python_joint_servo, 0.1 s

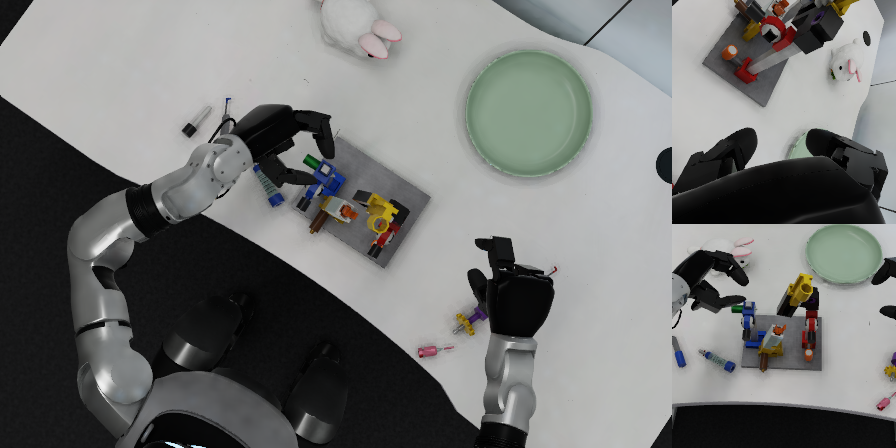R joints -55 -74 72 13 18 -17 -27, 376 -175 185, 36 61 -71, 71 32 63, 41, tips -11 48 136, -13 99 133, -47 33 64. L joints -56 52 -39 4 -37 44 -6, 375 78 207, -8 -85 -53, 100 -7 -4, 28, tips 6 63 125, 8 99 131, 44 39 55. Camera 242 -26 1392, 6 4 -100, 50 -87 0
right.servo_j([-0.963, -1.297, 1.251, 0.230, 0.310, -0.292, -0.467])
right.gripper.move(0.041)
right.move_thumb(-0.011, 0.048, 0.136)
right.move_index(-0.013, 0.099, 0.133)
right.move_middle(-0.047, 0.033, 0.064)
left.servo_j([-0.971, 0.899, -0.683, 0.062, -0.644, 0.773, -0.104])
left.gripper.move(0.028)
left.move_thumb(0.006, 0.063, 0.125)
left.move_index(0.008, 0.099, 0.131)
left.move_middle(0.044, 0.039, 0.055)

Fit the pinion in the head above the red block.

right.servo_j([-0.952, -1.335, 1.330, 0.266, -0.048, -0.324, -0.573])
right.gripper.move(0.049)
left.gripper.move(0.034)
